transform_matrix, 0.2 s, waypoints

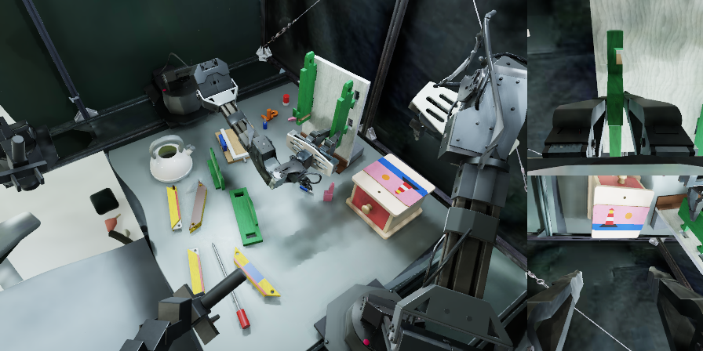R 175 -333 367, 39 29 -87, -21 95 22, 61. L 216 -61 171, 98 21 -1, -21 98 4, 12. Camera -311 -529 794, 35 55 -76, 84 -55 -1
right matrix: -0.896 -0.207 0.394 0.175 -0.093 0.953 0.290 -0.333 -0.435 0.223 -0.872 0.367; gripper: 0.061
left matrix: -0.021 -0.208 0.978 0.216 0.031 0.978 0.209 -0.061 -0.999 0.035 -0.014 0.171; gripper: 0.012

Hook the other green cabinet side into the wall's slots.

right matrix: -0.908 -0.193 0.372 0.183 -0.095 0.959 0.266 -0.330 -0.408 0.206 -0.889 0.357; gripper: 0.062
left matrix: -0.019 -0.200 0.980 0.219 0.001 0.980 0.201 -0.060 -1.000 0.005 -0.019 0.182; gripper: 0.000
